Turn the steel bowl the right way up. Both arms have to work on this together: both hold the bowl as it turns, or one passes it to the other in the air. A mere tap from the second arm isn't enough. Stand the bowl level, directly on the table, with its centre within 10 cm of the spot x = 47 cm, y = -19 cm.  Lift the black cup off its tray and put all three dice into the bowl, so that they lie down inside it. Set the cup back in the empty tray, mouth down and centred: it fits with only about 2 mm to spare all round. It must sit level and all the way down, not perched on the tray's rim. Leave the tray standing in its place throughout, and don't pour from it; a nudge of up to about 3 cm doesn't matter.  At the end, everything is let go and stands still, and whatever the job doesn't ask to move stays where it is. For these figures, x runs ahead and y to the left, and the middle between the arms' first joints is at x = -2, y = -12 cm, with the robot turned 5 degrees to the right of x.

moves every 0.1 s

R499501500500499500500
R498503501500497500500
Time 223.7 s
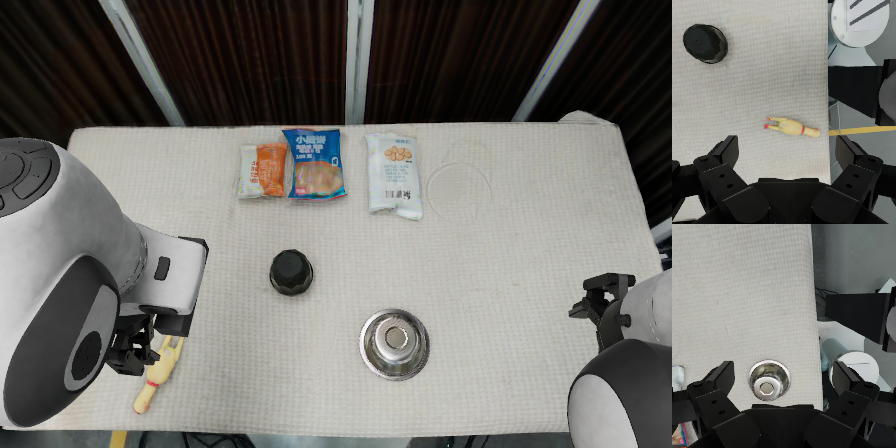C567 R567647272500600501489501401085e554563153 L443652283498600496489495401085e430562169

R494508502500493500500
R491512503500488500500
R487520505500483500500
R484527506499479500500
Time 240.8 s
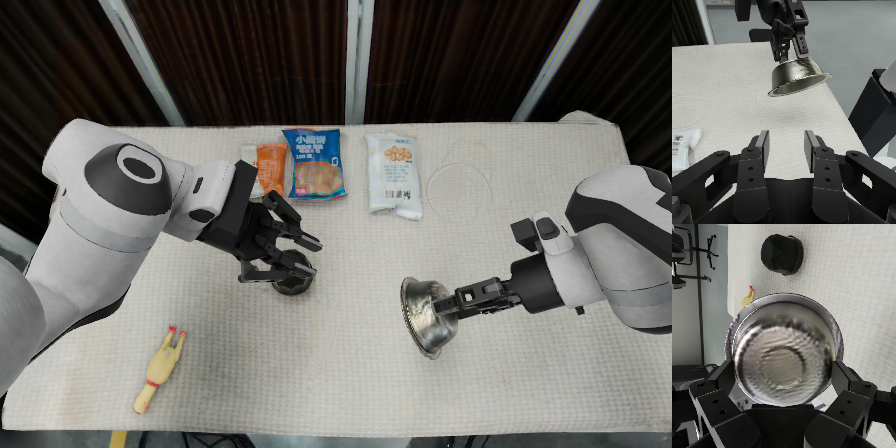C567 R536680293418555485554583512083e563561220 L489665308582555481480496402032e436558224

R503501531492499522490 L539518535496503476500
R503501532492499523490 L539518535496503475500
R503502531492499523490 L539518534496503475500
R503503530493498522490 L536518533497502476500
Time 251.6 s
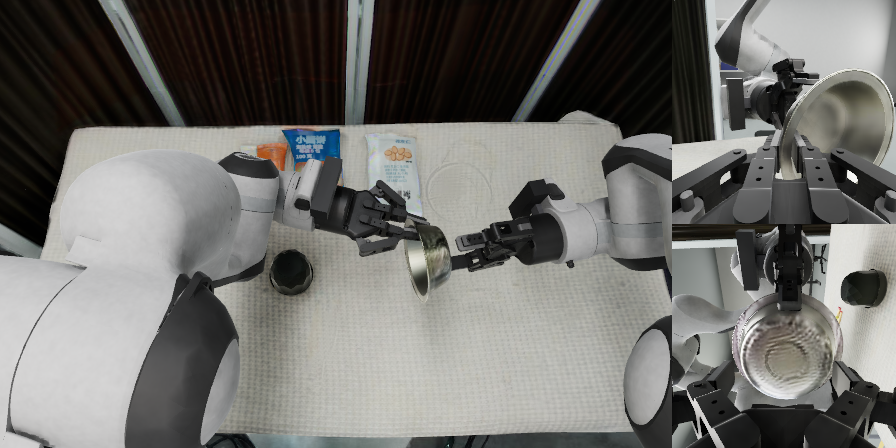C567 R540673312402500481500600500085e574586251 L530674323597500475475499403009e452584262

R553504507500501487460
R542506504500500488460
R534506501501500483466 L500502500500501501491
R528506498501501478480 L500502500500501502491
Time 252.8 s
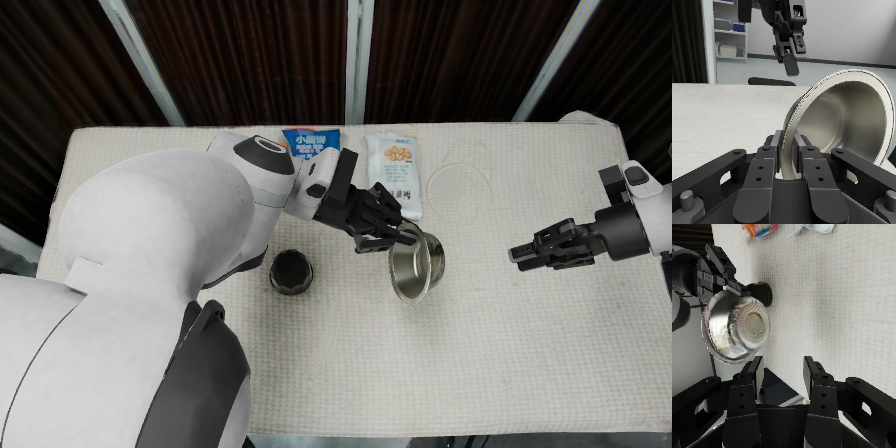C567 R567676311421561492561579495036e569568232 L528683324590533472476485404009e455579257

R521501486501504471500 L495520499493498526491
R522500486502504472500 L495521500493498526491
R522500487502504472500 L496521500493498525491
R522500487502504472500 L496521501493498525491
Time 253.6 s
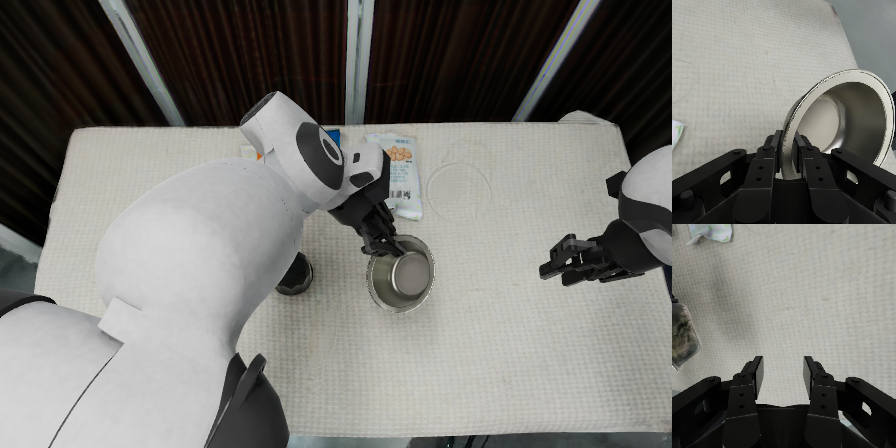C567 R581677305465594497593534485036e565558211 L524694322561572467490465407009e462577251

R521497491503504473500 L498526508494498526491
R519497492503503474500 L498529509494498526491
R516497494503502478500 L498532509493499526491
R513496495503501481500 L498534510493499526491
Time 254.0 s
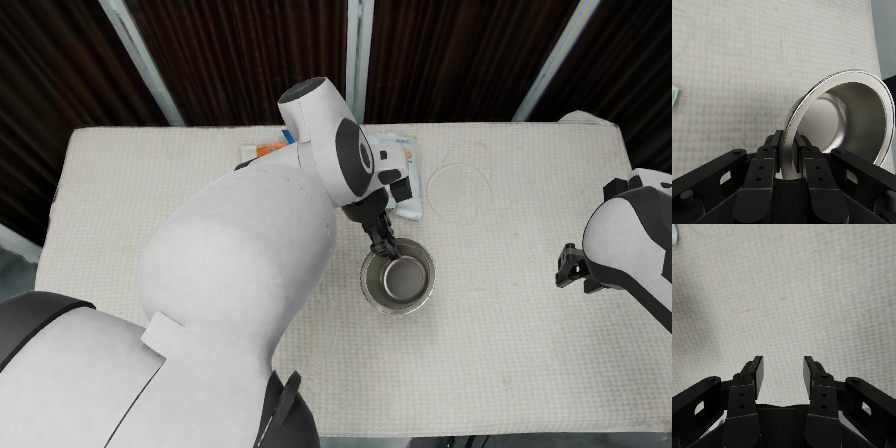C567 R588678302489599497598510481036e565557204 L521699322541584464501459409009e467579250

R509496497503500486500 L498535510493499526491
R507496499503500490500 L498535509493499527491
R504496500503499494500 L498535508493499524491
R504496501503499496500 L500534507494499520491
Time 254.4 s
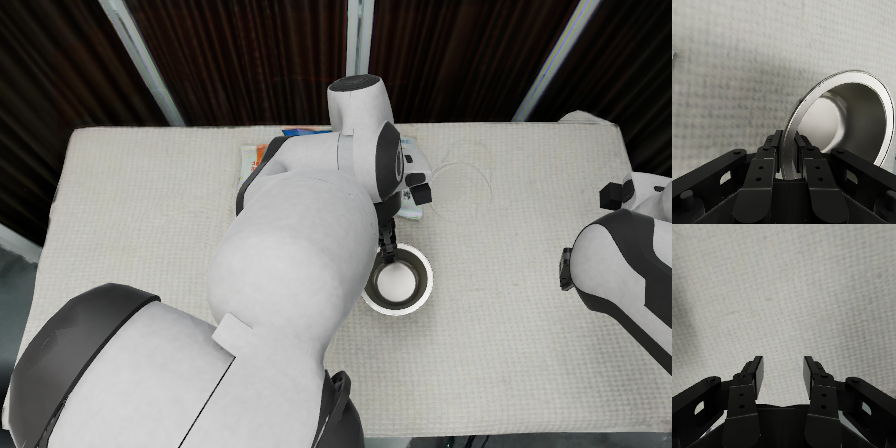C567 R589678301497600498598503479036e565556202 L520706323519589460513457411009e474585252

R503496502502498496500 L500532507495499515491
R503496502502498496500 L499526506496500511491
R503496502502498497500 L499522505496500507491
R502496502502498497500 L500519504497500504491
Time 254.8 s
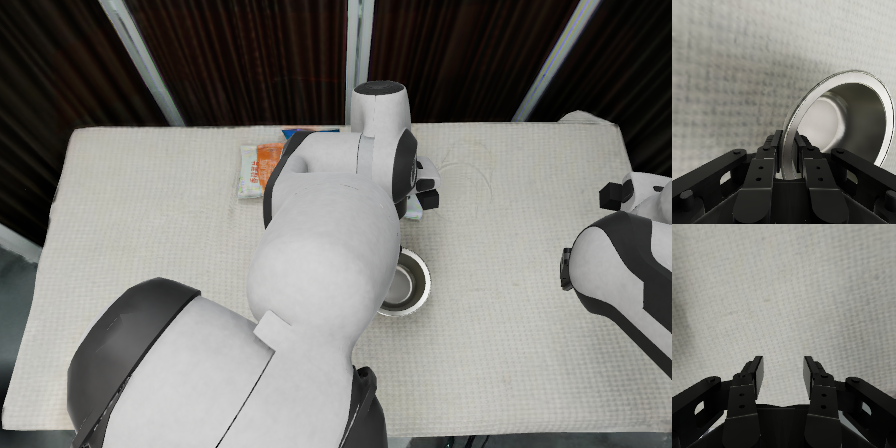C567 R590678302498600498598501480036e565556202 L520712324511590458517457411009e478591254

R501496501502499498500 L500518504497499503491
R501497500 L501516503498499502491
R501498499 L501516503498499502491
R502500499 L502517503
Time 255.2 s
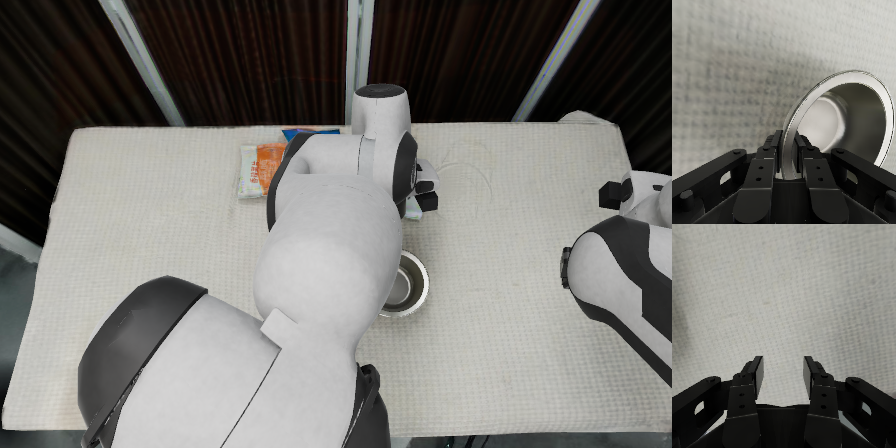C567 R589677302500600500598500481036e565556201 L519713324510590458517456412009e479592255

L502516503
L502516504
L503515504
L503514504
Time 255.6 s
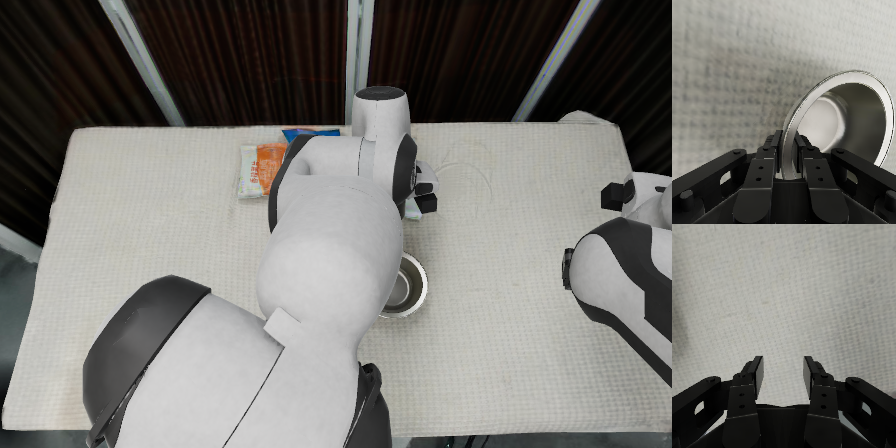C567 R590677301500600500598500480036e565556201 L519715324509590457517456412009e479593255

L503513504
L503512504
L503512504
L503512504
L503511504
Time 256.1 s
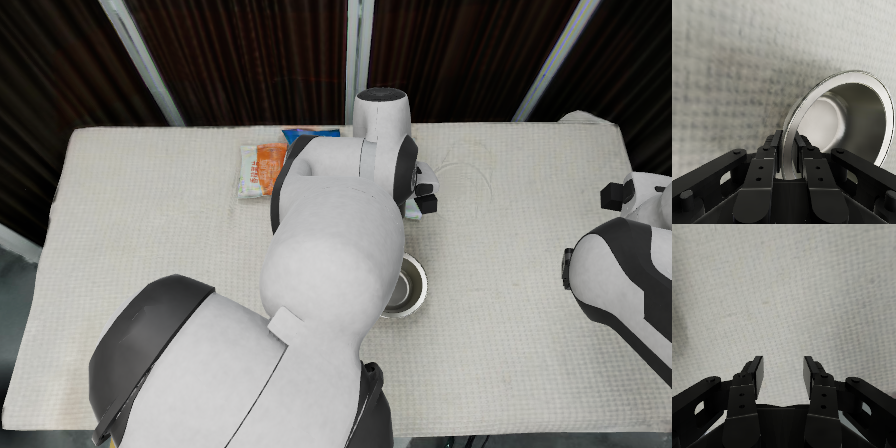C567 R590677301500600500598500480036e565556201 L519716324508590457518456412009e480594256

L503508503
L503504502
L502500501
L502498499
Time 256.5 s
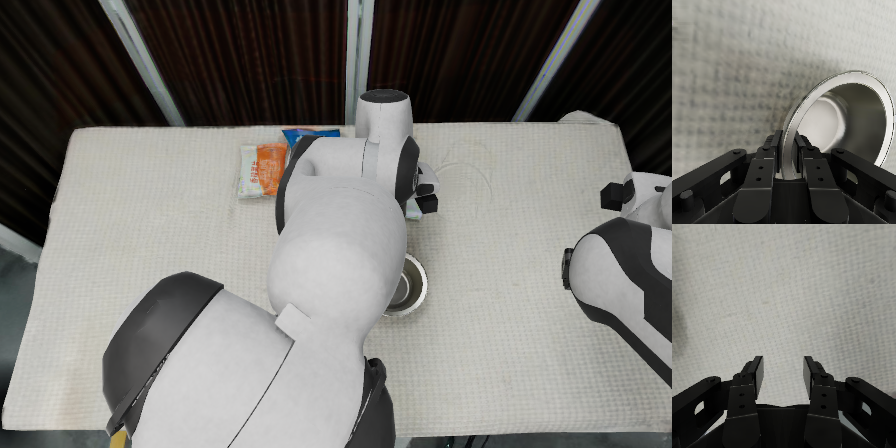C567 R590677301500600500598500480036e565556201 L520718325508590457518456412009e480596257

L501498498
L501498497
L501498497
L501498497
L501498497
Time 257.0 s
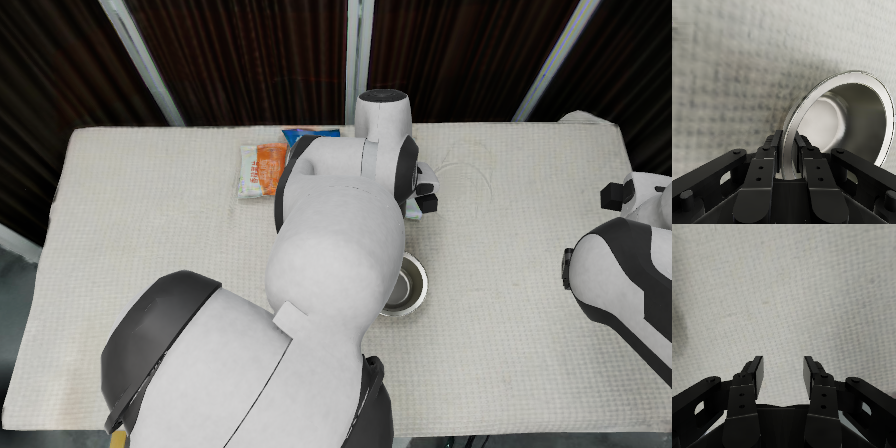C567 R590677301500600500598500480036e565556201 L520718325508590457518456412009e480597257

L500498498
L500498499
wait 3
L499499499
L499499499
L499499499
L499499499
hold
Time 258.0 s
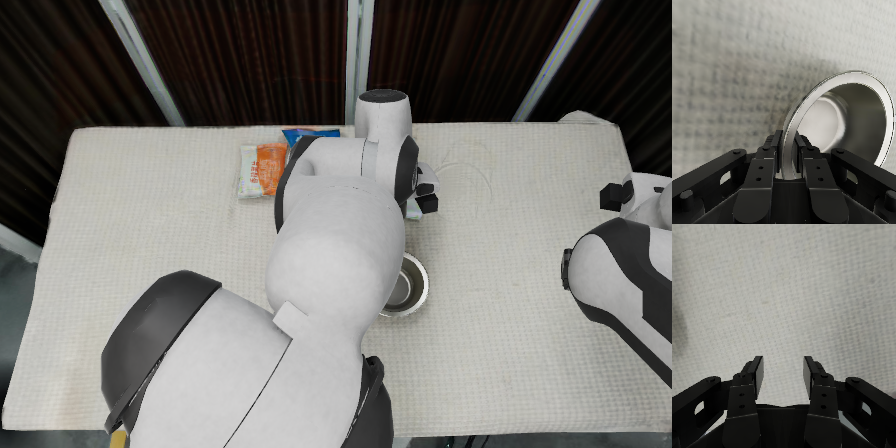C567 R590677301500600500598500480036e565556201 L520718325509590456518455412009e480597257

L499499499500500500521
L499499499500500500521
L499499499500500500521
L499499499500500500511
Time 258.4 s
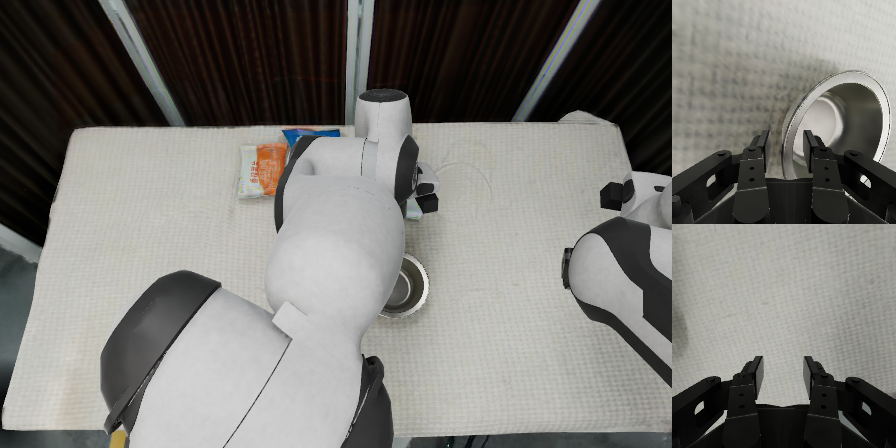C567 R590677302500600500598500480036e565556201 L520718325509589456518455412030e480596257

hold
hold
hold
hold
hold
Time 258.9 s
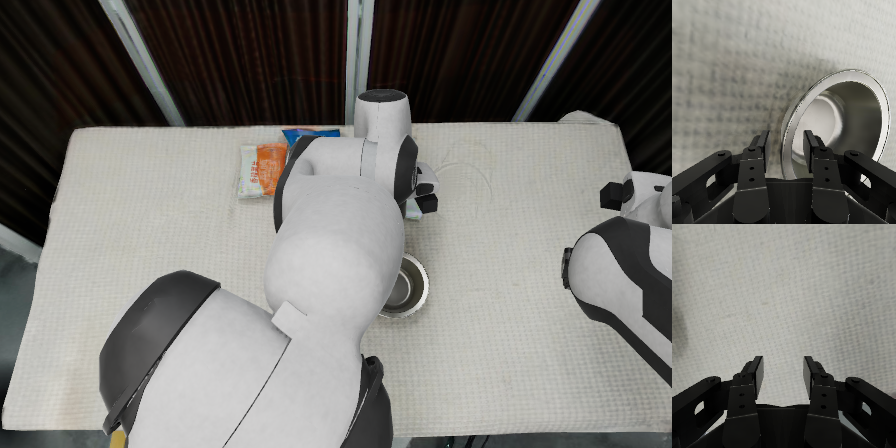C567 R590677302500600500598500480036e565556201 L520718325509589456519455413030e480596257

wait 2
L500496503
L499492504
L498481510
L497472514
L489458517502501501500
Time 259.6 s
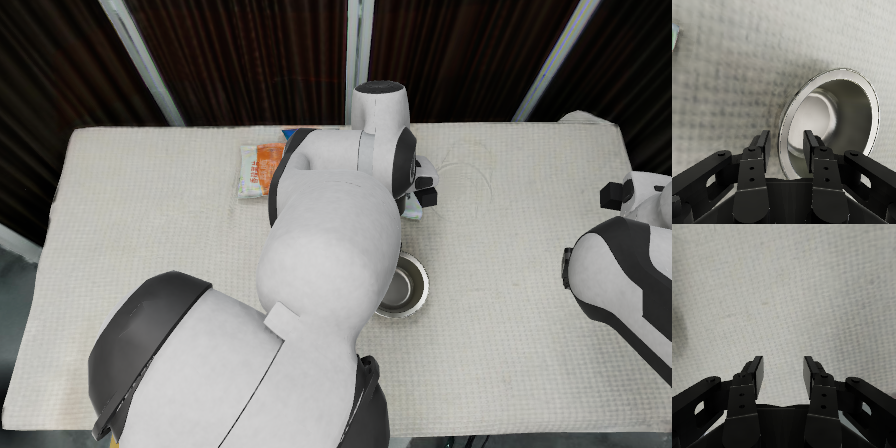C567 R590677302500600500598500480036e565556201 L519713326510589456519455413030e478594256

L481447520505501502500
L469453513509502503540
L461461502511503504540
L455472491513503505540
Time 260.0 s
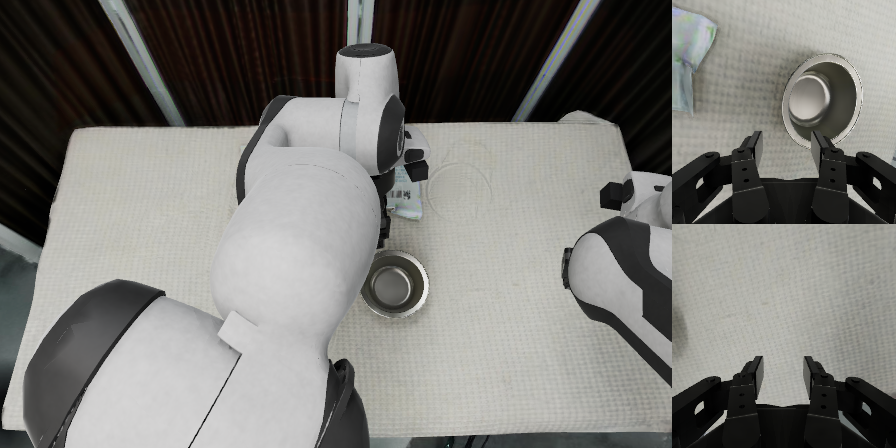C567 R590677302500600500598500480036e565556201 L512699331509593463519462409049e474585253

L465485487511503504540
L465494483512504504530
L462500483513504504518
L455503484515505505506
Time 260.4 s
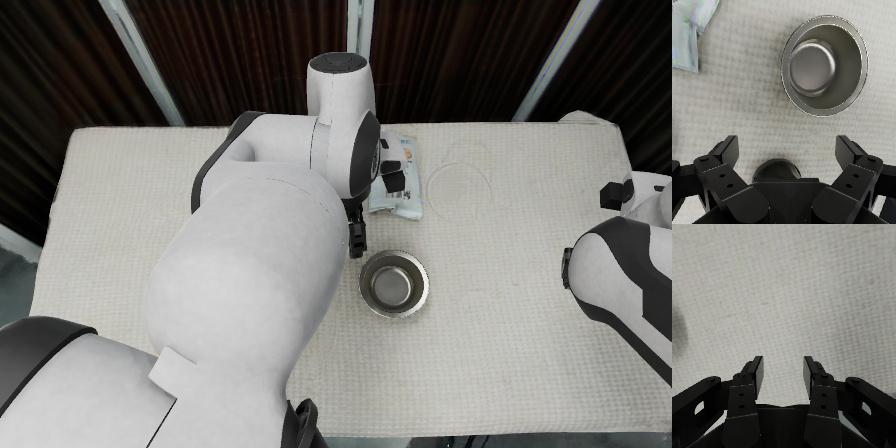C567 R590677302500600500598500480036e565556201 L501696328507596474520473406085e468575245

L463502486512505504500
L462501485512505503500
L464501487512505503500
L465502489512505503500
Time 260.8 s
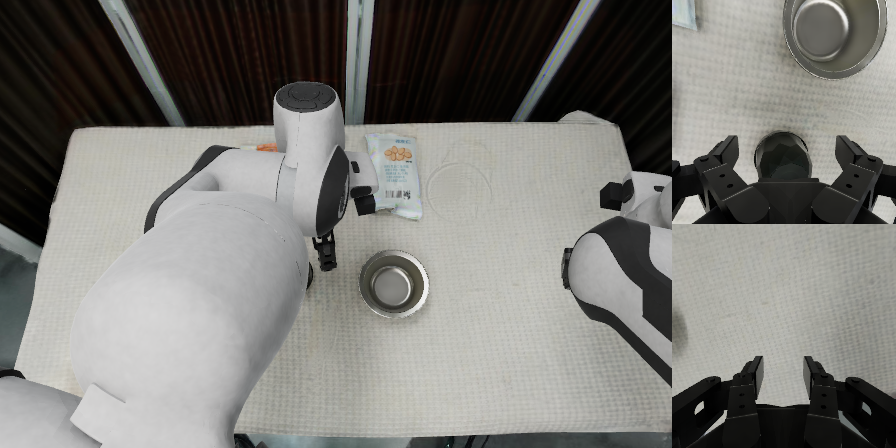C567 R590677302500600500598500480036e565556201 L489698324504599484520484403085e463569239

L471501491511505503500
L476500493509505503500
L481498495509505502500
L484498498508504502500
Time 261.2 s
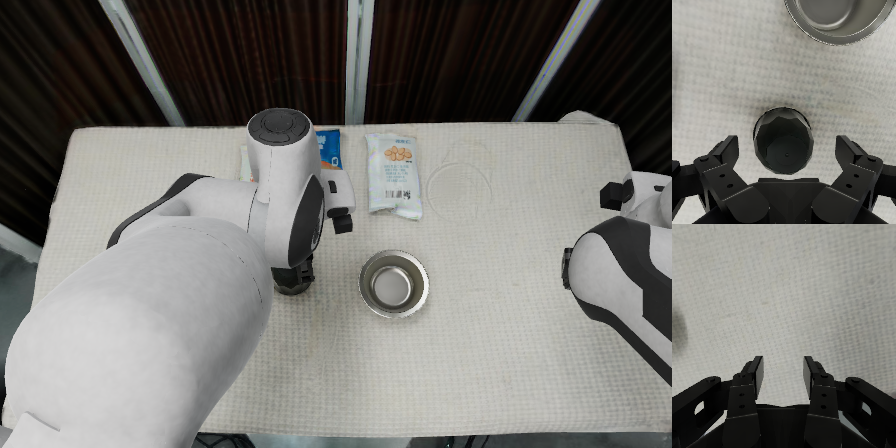C567 R590677302500600500598500480036e565556201 L481699321502600491519491402085e458565235

L487497499507504502500
L489497500506504502500
L492496502506504502500
L492496503506504502500
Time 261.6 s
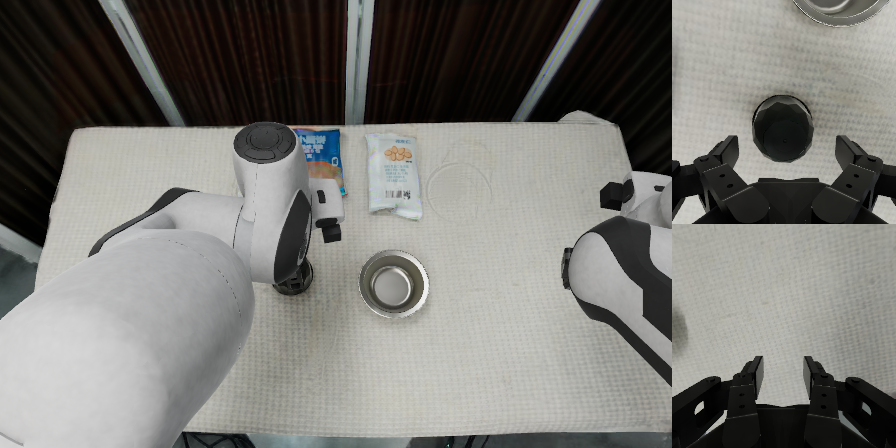C567 R590677302500600500598500480036e565556201 L477700320502600495519494402085e456564233

L493497503506504502500
L493497503505504502500
L495496504505504502500
L498495505504504502500
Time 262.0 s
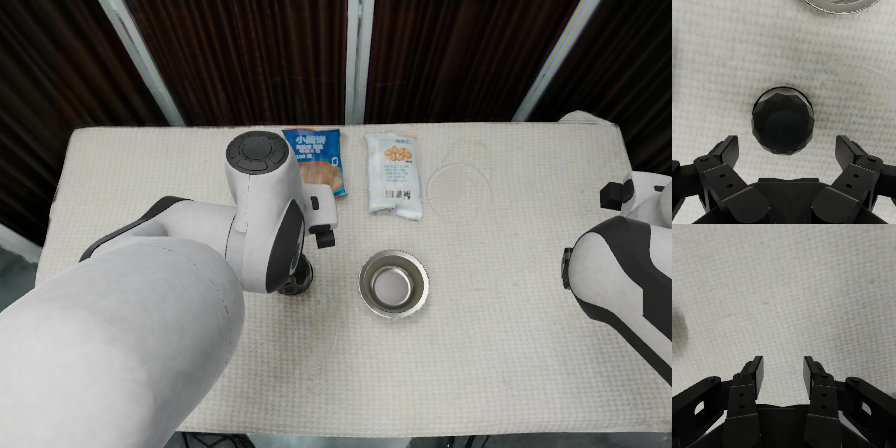C567 R590677302500600500598500480036e565556201 L475701319501600497518497402085e455563232

L500494506504504501500
L502494506503504501500
L502494506503503501500
L502495506503503501500
